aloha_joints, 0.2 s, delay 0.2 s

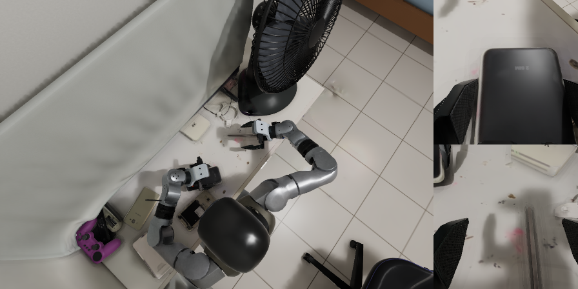R joints 54 -71 -32 -4 61 -13 54, 182 -284 70, 66 57 -48, 65 -76 0, 81. L joints -65 23 -55 3 -19 28 -74, 182 -88 32, -47 -61 -64, -82 58 6, 72. Camera 86 -10 884, 18 -21 -96, -76 -65 0
[-1.134, 0.402, -0.961, 0.053, -0.330, 0.493, -1.299, 0.88, 0.939, -1.231, -0.550, -0.078, 1.070, -0.219, 0.943, 0.98]

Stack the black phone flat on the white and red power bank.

[-1.011, 0.679, -0.802, -0.245, -0.423, 0.607, -1.238, 0.74, 0.782, -1.311, -0.337, -0.311, 1.033, -0.149, 0.671, 1.00]
